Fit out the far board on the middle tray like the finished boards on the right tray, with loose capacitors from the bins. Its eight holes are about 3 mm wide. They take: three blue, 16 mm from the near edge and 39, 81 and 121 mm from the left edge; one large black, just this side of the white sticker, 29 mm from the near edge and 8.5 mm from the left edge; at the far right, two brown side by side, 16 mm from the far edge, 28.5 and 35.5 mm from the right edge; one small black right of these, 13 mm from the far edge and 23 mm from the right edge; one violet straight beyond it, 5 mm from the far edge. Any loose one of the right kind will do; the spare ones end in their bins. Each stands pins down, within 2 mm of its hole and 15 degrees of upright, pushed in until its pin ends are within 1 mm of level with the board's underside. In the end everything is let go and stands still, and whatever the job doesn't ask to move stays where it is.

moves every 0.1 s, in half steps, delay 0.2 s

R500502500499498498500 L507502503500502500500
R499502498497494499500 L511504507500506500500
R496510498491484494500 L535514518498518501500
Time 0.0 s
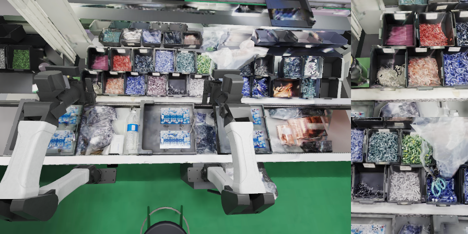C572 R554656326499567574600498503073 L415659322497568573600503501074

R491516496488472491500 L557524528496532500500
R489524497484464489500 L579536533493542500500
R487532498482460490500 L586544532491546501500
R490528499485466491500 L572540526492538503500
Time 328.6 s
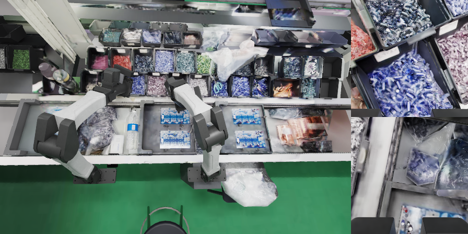C572 R525707326544589507519499402003 L450700350529572563590501457013

R500506500
R502506499
R501506497
R501506497
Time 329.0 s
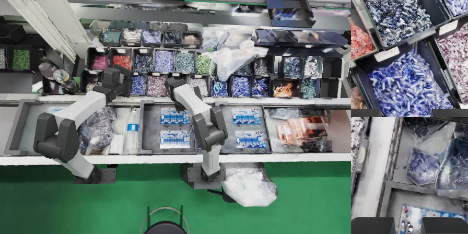C572 R525707326544589507519499402003 L450700350529572563590501457013

R500504500
R500504500
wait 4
R502504499
R501506497499500498496
R501506497
R501506497
R501506497
R501506497
R502506499
R501506497
R501506497
R502506499
R501506497
R501506497
R501504497
R501504497
R502504499
R500496500
R499488503503500501496
R495480503500500500496
R492470503497500499496
R485458502
R478444499
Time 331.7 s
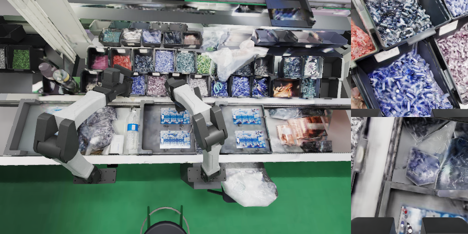C572 R526708326545589506518498402003 L450700350530572563590501457013

R478454514510500505496
R477464524516500507496
R486476523513500506496
R491478520511502507496
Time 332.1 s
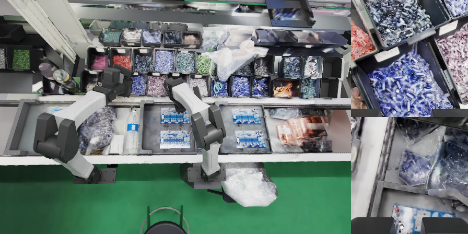C572 R526706324547588501518491402003 L450700350529572563590501457013

R493480516510502505496
R496480512508500505496
R498480508507500503496
R499480510507500503496
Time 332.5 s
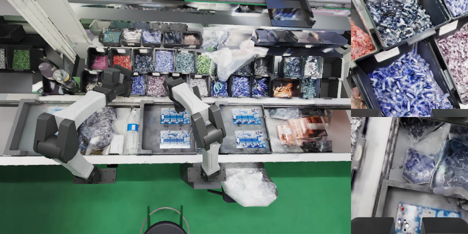C572 R525707325546589503519494402003 L450700350529572563590501457013

R500480512507500503496
R502480511507500503496
R502480511507500503496
R505480511507500503496
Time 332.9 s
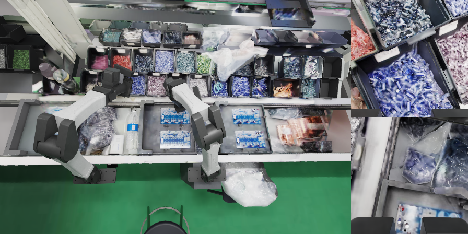C572 R525707325546589504519495402003 L450700350529572563590501457013

R503478512507500503496
R503476512507500503496
R503476512507500503496
R502476511507500503496
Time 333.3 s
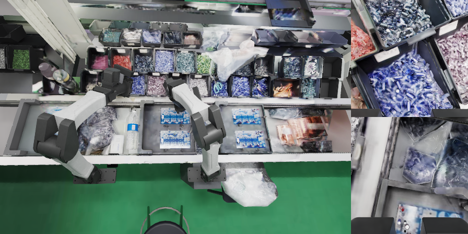C572 R525708325546589504519495402003 L450700350529572563590501457013

R502476511507500503496
R502478511507502503496
R499478510507500503496
R495478508507500503496
R493480507507500503496
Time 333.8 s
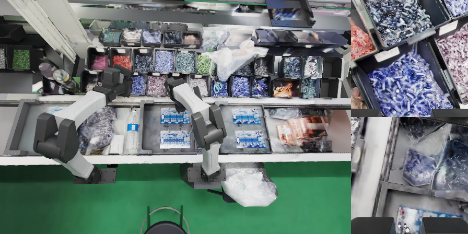C572 R526708325546589503518494402003 L450700350529572563590501457013

R494484506
R496492505
R495496503
R495498503
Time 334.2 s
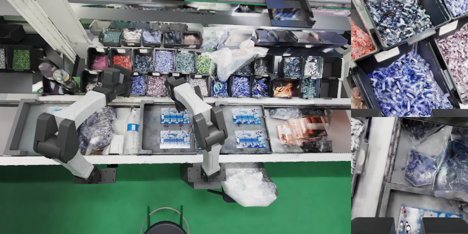C572 R526706326545589505518497402003 L450700350529572563590501457013

R497498502
hold
hold
hold
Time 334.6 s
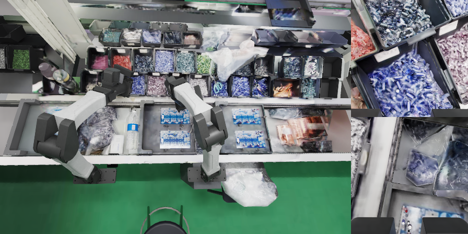C572 R526705327545589506518498402003 L450700350529572563590501457013

R500502500
R500504500
R502506499
R501510497
R501512497
R501514497
R504516495
R503518493
R504518491
R505520490
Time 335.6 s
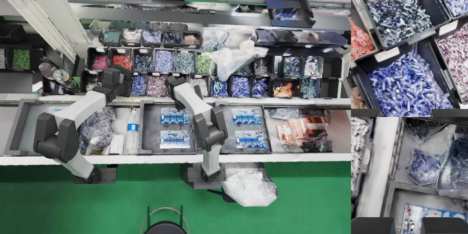C572 R525705328544589507518499402003 L450700350529572563590501457013

R505520490493500497496
R506522487493500497496
R506522487493500497496
R506522487493500497496
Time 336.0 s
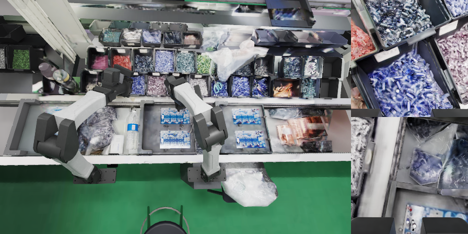C572 R525705328544590508518500402003 L450700350529572563590501457013

R506524487493500497496
R506524487492500495496
R508524486492500495496
R506522487493500497496
R505520490493500497496
R504514495
R502508499
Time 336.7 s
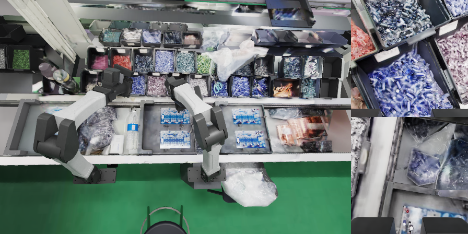C572 R526707327544589506518498402004 L450700350529572563590501457013

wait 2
R499494503503500501496
R498486504506500501496
R495478503503500501496
R490470504500500500496
R483458503
R474450507
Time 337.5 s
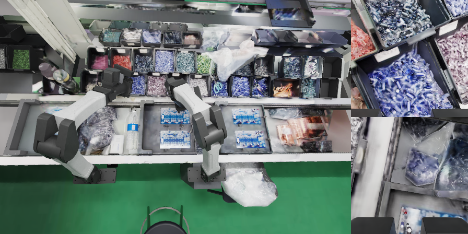C572 R526707326545589505518496402004 L450700350529572563590501457013

R477468509507500503496
R486484511507500503496
R494494513507502503496
R497498511507502503496
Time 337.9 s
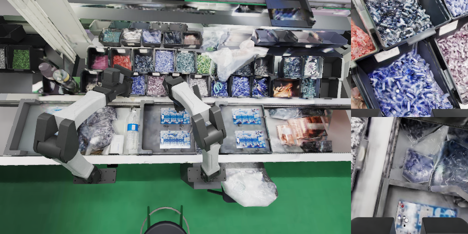C572 R524704325546589504519494402004 L450700350529572563590501457013

R500498512
R503500505
R506500501
R507500503
